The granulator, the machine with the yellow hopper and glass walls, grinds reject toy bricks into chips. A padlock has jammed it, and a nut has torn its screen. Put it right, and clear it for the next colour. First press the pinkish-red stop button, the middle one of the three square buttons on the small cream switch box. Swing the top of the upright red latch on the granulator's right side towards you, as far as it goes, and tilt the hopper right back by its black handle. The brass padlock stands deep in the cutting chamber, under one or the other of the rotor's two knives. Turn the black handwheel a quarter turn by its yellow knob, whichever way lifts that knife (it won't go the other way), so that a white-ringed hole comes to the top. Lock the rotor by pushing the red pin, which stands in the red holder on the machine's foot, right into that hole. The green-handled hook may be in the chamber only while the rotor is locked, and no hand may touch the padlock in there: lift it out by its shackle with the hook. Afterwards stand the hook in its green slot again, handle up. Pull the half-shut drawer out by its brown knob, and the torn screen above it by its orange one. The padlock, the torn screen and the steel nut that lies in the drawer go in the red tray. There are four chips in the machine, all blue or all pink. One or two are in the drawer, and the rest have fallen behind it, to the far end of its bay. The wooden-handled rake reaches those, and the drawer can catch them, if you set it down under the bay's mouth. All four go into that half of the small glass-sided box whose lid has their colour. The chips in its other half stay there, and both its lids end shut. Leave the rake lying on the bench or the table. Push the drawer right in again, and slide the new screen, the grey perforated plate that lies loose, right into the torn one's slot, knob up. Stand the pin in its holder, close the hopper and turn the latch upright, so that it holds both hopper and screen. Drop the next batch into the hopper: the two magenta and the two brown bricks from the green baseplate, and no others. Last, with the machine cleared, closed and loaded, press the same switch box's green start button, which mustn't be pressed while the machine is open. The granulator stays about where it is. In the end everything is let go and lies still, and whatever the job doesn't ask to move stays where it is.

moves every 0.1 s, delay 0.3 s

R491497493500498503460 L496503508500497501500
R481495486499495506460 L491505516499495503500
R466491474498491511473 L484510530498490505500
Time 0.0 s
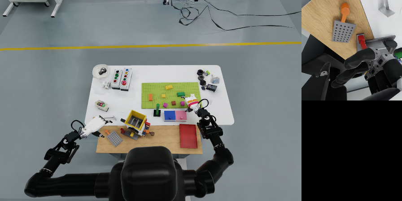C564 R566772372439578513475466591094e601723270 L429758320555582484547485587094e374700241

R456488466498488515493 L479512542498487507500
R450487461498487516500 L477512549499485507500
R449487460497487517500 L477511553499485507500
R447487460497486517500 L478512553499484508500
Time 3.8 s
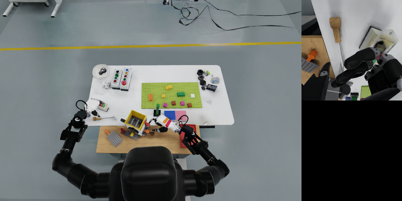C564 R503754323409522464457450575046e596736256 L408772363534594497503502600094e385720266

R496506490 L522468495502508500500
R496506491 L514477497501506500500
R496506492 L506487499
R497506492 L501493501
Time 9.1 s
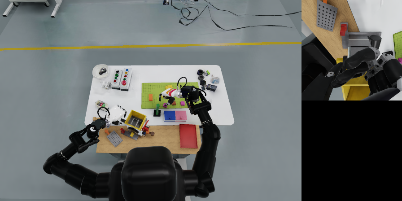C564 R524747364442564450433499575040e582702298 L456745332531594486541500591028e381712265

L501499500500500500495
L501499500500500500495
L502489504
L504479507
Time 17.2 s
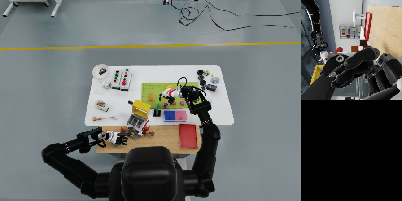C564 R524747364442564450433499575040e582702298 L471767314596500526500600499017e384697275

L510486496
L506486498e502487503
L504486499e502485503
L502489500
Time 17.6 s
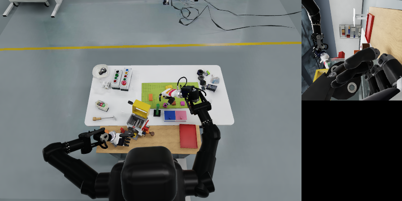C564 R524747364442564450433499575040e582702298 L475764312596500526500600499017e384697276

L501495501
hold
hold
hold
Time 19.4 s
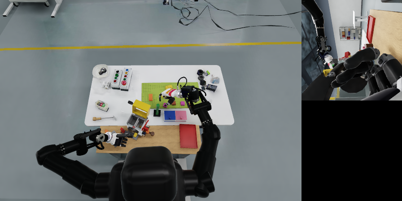C564 R524747364442564450433499575039e582702298 L469760310598501522498600503030e382691271

L480496510521518513500e500485494
L485496511521519513500e502485499
L491490515522520512500
L494493513521520512500
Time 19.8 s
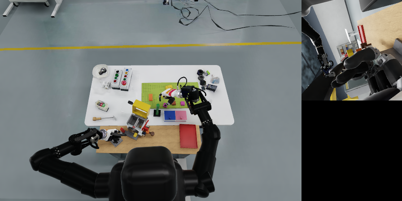C564 R524747364442564450433499575039e582702298 L459759312599515501486594531031e380686266

L496497512520520513500
L500499511519521513500
L502500511519521512500
L502503510519522512500
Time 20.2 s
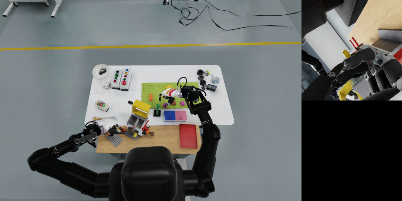C564 R524747364442564450433499575039e582702298 L455757317590539479484573566031e381682267

L502506510518522512500
L502509510518522511500
L500512510518522511500
L496518509517522511500
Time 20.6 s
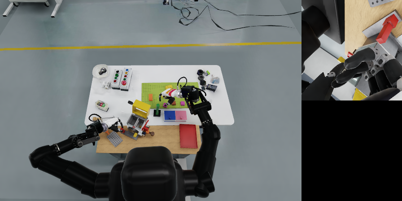C564 R524747364442564450433499575039e582702298 L455758321574559469495551586031e382682269

L494522509517522511500
L490526508516521510500
L487527506515520508500
L487524503511514506500
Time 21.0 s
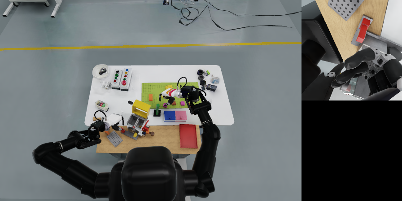C564 R524747364442564450433499575039e582702298 L453764327549581469521523595031e384683273

L489519501507509504500
L495511499502505502500
L498505499
L500502499
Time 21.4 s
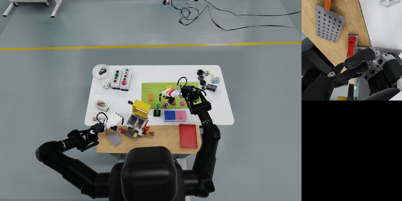C564 R524747364442564450433499575039e582702298 L449772329536590475539510591031e384686275

hold
hold
hold
hold
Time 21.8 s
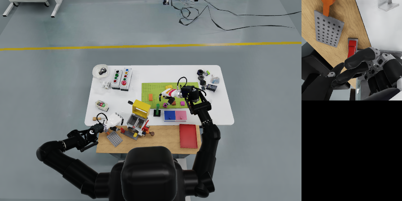C564 R524747364442564450433499575039e582702298 L448773329534590475542509590031e385687275

L503508496
L505515493500500499500
L507518492
L506517494
L504510496
L501505498
hold
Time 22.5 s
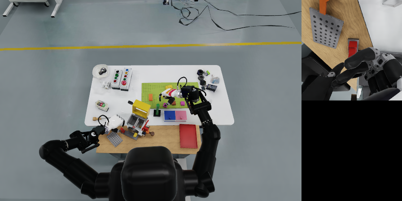C564 R524747364442564450433499575039e582702298 L450778327535590475542509590031e385690277

hold
hold
hold
L500500499500500500474
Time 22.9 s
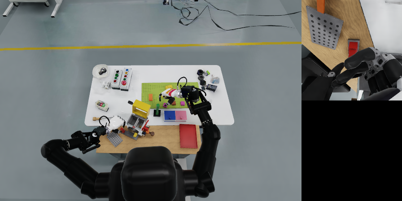C564 R524747364442564450433499575039e582702298 L450780327535590475542509590031e386691278

L500500500500500500474
L500500500500500500490
hold
hold
hold
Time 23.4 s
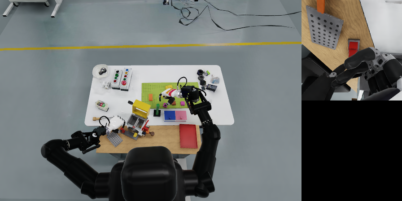C564 R524747364442564450433499575039e582702298 L450780327535590475542509590015e386691278

L500500500500500500504
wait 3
L500490500
L500481500
L500473501500498499500
L499470502499497498500
L498475504496492494500
L497481506493487489500
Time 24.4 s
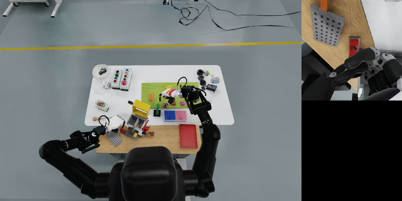C564 R524747364442564450433499575039e582702298 L451776326535590474541510590015e385689276

L495487504489483486500
L493488504486480485500
L491491501484479485500
L492492500484479485500
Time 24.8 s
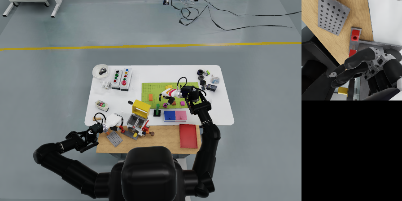C564 R524747364442564450433499575039e582702298 L450766327553580472527516595015e383685271

L492494498484480486500
L492495496483480486500
L492496493482480486500e493504485
L493497492482480486500e494504485
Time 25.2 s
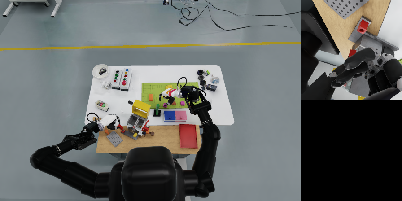C564 R524747364442564450433499575039e582702298 L448763328576559474504536593015e380686267

L492502486481480487500
L494501486481481487500
L497499486481482487500
L497499485480482487500
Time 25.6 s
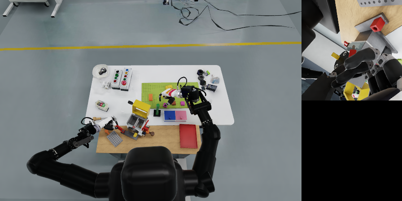C564 R524747364442564450433499575039e582702298 L445762325592536487488560579015e378686262

L499499483480482487500
L500500482480482487500
L502500481479483487500
L502500481479483488500
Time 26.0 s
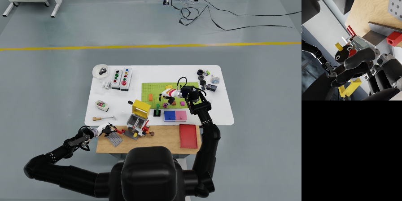C564 R524747364442564450433499575039e582702298 L445762320598518502484581557015e377686258

L504499480479483488500
L505499479478484487500
L507499479478484487500
L508499480478484488500
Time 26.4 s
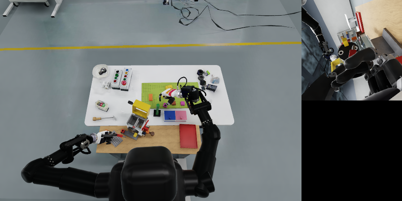C564 R524747364442564450433499575039e582702298 L446762312597504524490596526015e376685255

L510498481478485487500
L510497482478485487500
L511496483478484487500
L512495483478485487500
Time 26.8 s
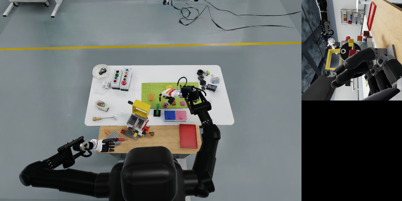C564 R524747364442564450433499575039e582702298 L449761304587497549509599489015e376685251

L512494485478485486500
L512494488478485486500
L513494490478485486500
L513494492478486486500
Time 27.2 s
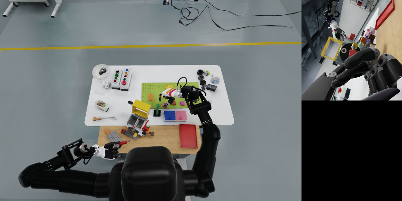C564 R524747364442564450433499575039e582702298 L454759298575500566530589466015e376685250

L513493494478486486500
L513493497479486485500
L512494500479485485500
L511495503479485484500
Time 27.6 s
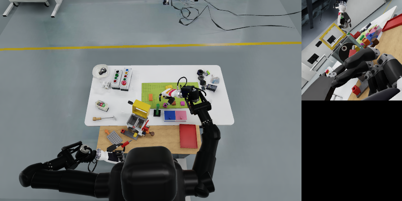C564 R524747364442564450433499575039e582702298 L458757295559510580556566450015e376686251

L509495506480485484500
L507496509480485484500
L505499511481486485500
L504500512483487487500e500513505
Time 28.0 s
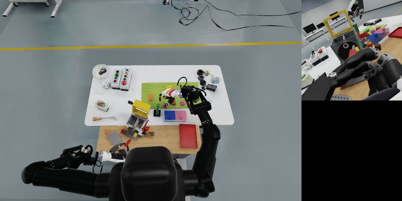C564 R524747364442564450433499575039e582702298 L463754296544524587579534450015e376688253

L503501510488490490500e500512501
L500505503490493493500
L500503502495497497500
hold
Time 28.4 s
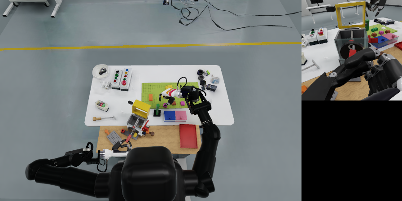C564 R524747364442564450433499575039e582702298 L464753301533538587592506462015e376692256

hold
hold
hold
hold
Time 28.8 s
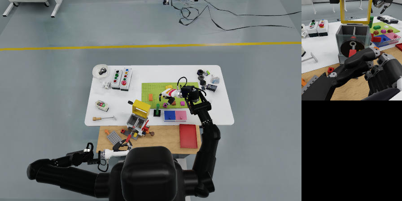C564 R524747364442564450433499575039e582702298 L464754302531542585594500466015e376694256

hold
L501499502500501499500
L501499504
L502499506
L503499506
L503499505
L503499505
L502499504
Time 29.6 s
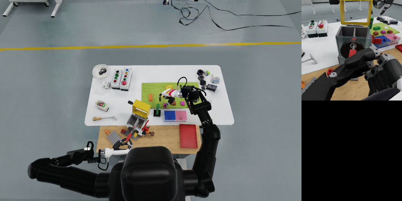C564 R524747364442564450433499575039e582702298 L465754304532542585594499466015e376694257

L502498502e499504498
L501498501e499504497
hold
hold
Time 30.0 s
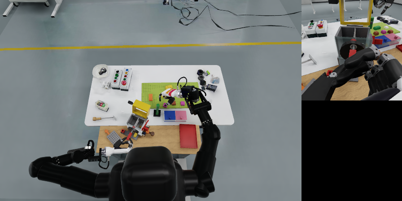C564 R524747364442564450433499575039e582702298 L466754305532543585594500465015e377695258

hold
hold
hold
hold
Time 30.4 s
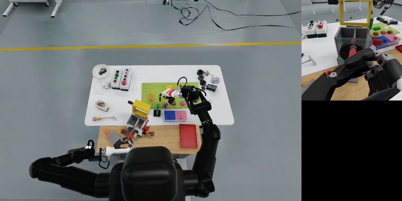C564 R524747364442564450433499575039e582702298 L466754305532542585594499465015e376696258

hold
L501500502
L502500505
L503500508
L505500509
L505500509
L505500509
L504500506
L503500503e500506499
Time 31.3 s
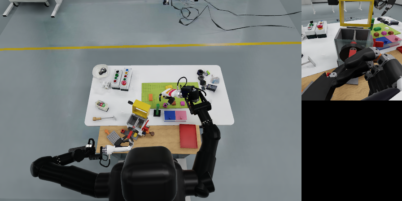C564 R524747364442564450433499575039e582702298 L467754308532542585594499466015e377697259

L501500502e500505498
hold
hold
hold
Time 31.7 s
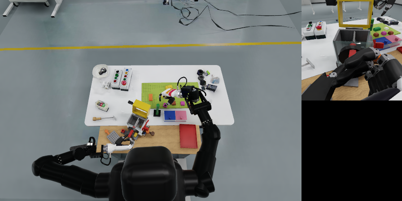C564 R524747364442564450433499575039e582702298 L468754309532542585594499465015e377698260

hold
hold
L500500501500500499526
L500500501500500499526
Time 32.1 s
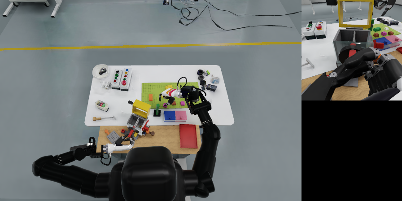C564 R524747364442564450433499575039e582702298 L468754310532542585594499465015e377698260

L500501500500500500515
L500502499
hold
hold
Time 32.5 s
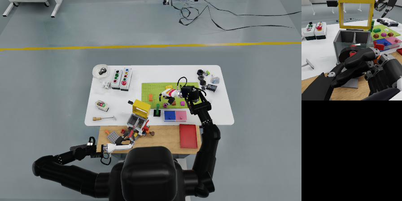C564 R524747364442564450433499575039e581702298 L468754310532541585594498465030e377698260

hold
R494503500 L497500492
R488505500 L493500485
R484505500 L490501482
R485504500 L490501484
R491502500 L494501491
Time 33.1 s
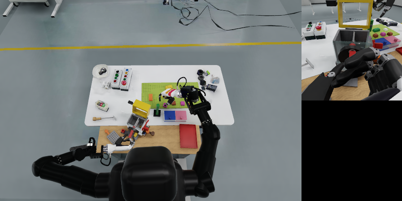C564 R523748364442565450434499575039e581702298 L468754308533541585594498465031e377698259

R497501500 L497501497
hold
hold
R497506498
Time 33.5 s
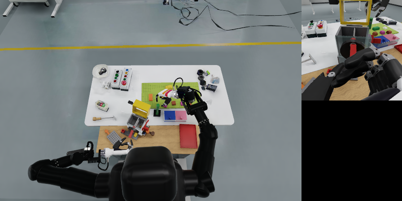C564 R518749364442565450434499575039e579704298 L465754303532542585594498465031e376696256

R495513496
R494515495
R494513495
R496507497
R498503499
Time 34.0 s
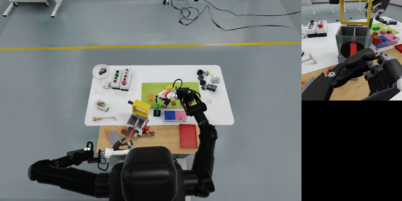C564 R517752363442565450434499575039e579705298 L465754303532542585594498465031e376696255

hold
hold
hold
R500500500500500500471
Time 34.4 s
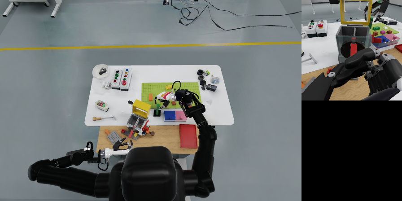C564 R516755362442564450433499575039e579707298 L465754303532542585594498465031e376696255

R500500500500500500471
R500500500500500500490
R500500500500500500492
R500500500500500500492
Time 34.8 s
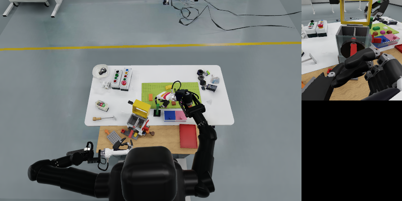C564 R516755362442564450434499575021e579707298 L465754303532542585594498465031e376696255

R500500500500500500492
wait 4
R500490500
R500479500
R499467501
R499463502
R491450505503500501490
R484439507505501502490
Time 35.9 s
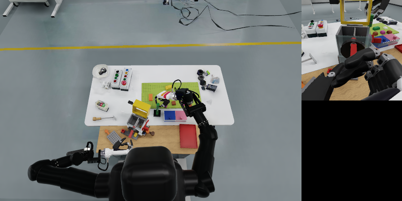C564 R516750362442564449434499575021e579705298 L465754303532542585594498465031e376696255

R479431504506501503490e496465506
R479431502505501502490e494462505
R482432500506501500490
R479431496505500502490
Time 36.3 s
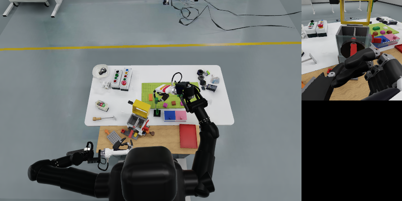C564 R511730363440564452435495575021e578697300 L465754303532542585594498465031e376696255

R477432489504500503490
R476433485504501504490e492458495
R478440478503501502490
R480445474502502502490
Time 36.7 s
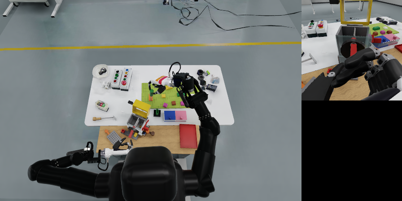C564 R503703362438565457436489576021e574683301 L465754303532542585594498465031e376696255

R481464467500502501490
R483479464498502500490
R487504461497503499490e518483487
R489521461496505498490e523485485
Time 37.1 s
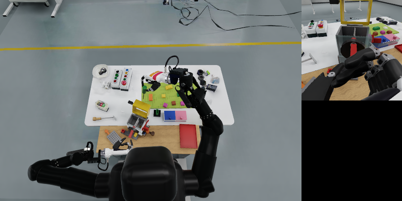C564 R494681353433562459438485577021e573671299 L465754303532542585594498465031e376696255

R495543462496507494490
R494552462496506494490
R495555465496505494490
R497551471497505495490e504486491
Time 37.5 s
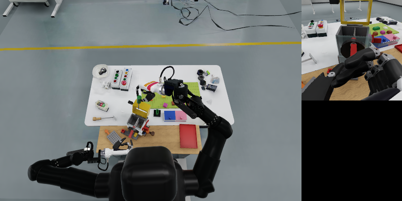C564 R487686335431560460445491583021e579665294 L465754303532542585594498465031e376696255

R499536480499504496490
R499524486500502497490
R499511493
R500504497e499494498
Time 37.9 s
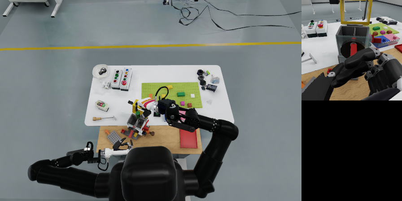C564 R485704325432562462450498587021e582663292 L465754303532542585594498465031e376696255

hold
hold
hold
hold
